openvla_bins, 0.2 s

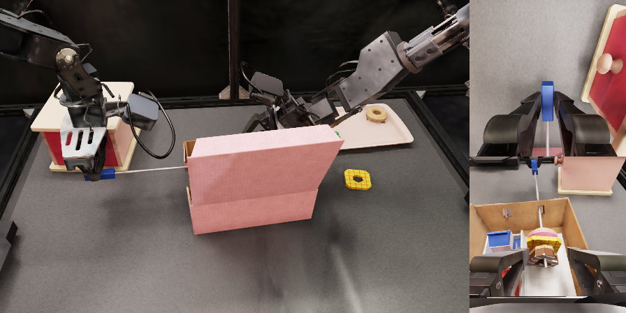R 8 4 681, -80 45 39, -3 -68 73, 49. L -233 25 644, 0 73 69, -16 -68 72, 14. Camera 530, 0 -73 -69

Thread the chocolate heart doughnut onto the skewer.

131 121 122 128 128 128 229 128 128 128 128 128 128 0
